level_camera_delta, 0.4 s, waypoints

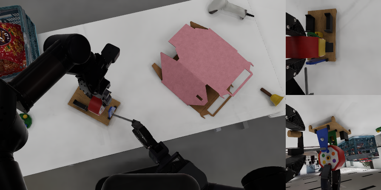R -28 1073 149, -64 18 74, -1 -97 23, 52. L -161 1004 242, -6 99 -12, 89 0 -46, 44. Camera 1170, 0 97 25, 100 0 0

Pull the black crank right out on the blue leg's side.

R483476482423475508488 L464456508538501481486
